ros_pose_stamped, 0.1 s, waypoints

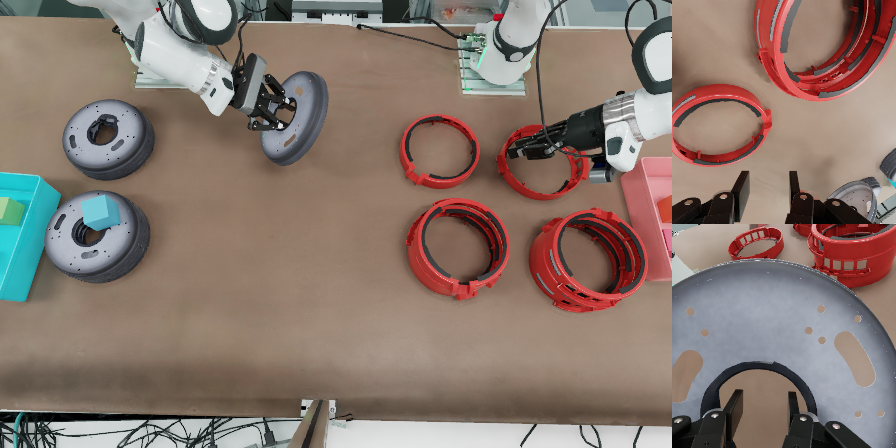R 313 -96 209, 0 72 -69, 94 -24 -25, 40. L 441 413 293, -15 -59 -79, 69 -64 35, 36. Camera 881 24 1056, -33 0 -95, -1 100 0
right_pose: {position: {x: 0.3129, y: -0.0955, z: 0.2093}, orientation: {x: -0.755, y: -0.526, z: -0.222, w: 0.323}}
right_gripper: {position: 0.0401}
left_pose: {position: {x: 0.4414, y: 0.4135, z: 0.2928}, orientation: {x: 0.885, y: 0.334, z: -0.184, w: 0.265}}
left_gripper: {position: 0.0362}

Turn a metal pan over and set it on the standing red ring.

right_pose: {position: {x: 0.3460, y: -0.0057, z: 0.2483}, orientation: {x: -0.754, y: -0.390, z: -0.246, w: 0.469}}
right_gripper: {position: 0.0804}
left_pose: {position: {x: 0.4541, y: 0.3429, z: 0.3586}, orientation: {x: 0.861, y: 0.247, z: -0.210, w: 0.392}}
left_gripper: {position: 0.0359}
